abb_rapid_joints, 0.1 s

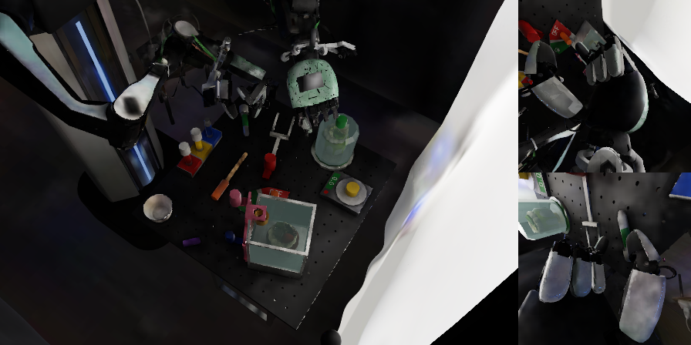R joints -21 -121 58 -87 -82 -8, 316 127 52, 5 -3 -100, -83 -56 -3, 33, tips 42 103 68, 45 43 74, 24 75 5, 38 75 -8, 53 71 -22. L joints -6 -62 67 -8 31 89, 494 115 179, -18 -18 -97, 71 -71 0, 41, tips 20 -107 77, 22 -40 78, 16 -73 12, 32 -74 0, 49 -73 -10. Camera 724 -396 902, -28 41 -87, 82 57 0
T_ROB_R: MoveAbsJ [-21.1,-121.2,57.9,-86.7,-82.5,-8.0], vmax, fine, tool0;
T_ROB_R: g_MoveTo 33.3;
T_ROB_R: Set_thumb [41.9,103.1,68.1];
T_ROB_R: Set_index [44.6,43.3,74.1];
T_ROB_R: Set_middle [24.3,74.7,5.0];
T_ROB_R: Set_ring [37.6,74.8,-8.4];
T_ROB_R: Set_little [52.6,71.2,-21.9];
T_ROB_L: MoveAbsJ [-6.0,-61.7,67.1,-7.8,31.5,89.3], vmax, fine, tool0;
T_ROB_L: g_MoveTo 40.6;
T_ROB_L: Set_thumb [20.0,-106.6,76.7];
T_ROB_L: Set_index [21.9,-39.9,78.1];
T_ROB_L: Set_middle [16.1,-73.3,12.5];
T_ROB_L: Set_ring [32.2,-74.0,0.1];
T_ROB_L: Set_little [49.2,-72.9,-10.0];

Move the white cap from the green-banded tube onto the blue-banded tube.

T_ROB_R: MoveAbsJ [-21.5,-124.1,60.9,-85.9,-83.9,-7.9], vmax, fine, tool0;
T_ROB_R: g_MoveTo 39.7;
T_ROB_R: Set_thumb [41.9,102.7,68.0];
T_ROB_R: Set_index [44.6,43.7,74.0];
T_ROB_L: g_MoveTo 46.7;
T_ROB_L: Set_thumb [20.1,-106.0,76.6];
T_ROB_L: Set_index [21.9,-40.6,77.9];
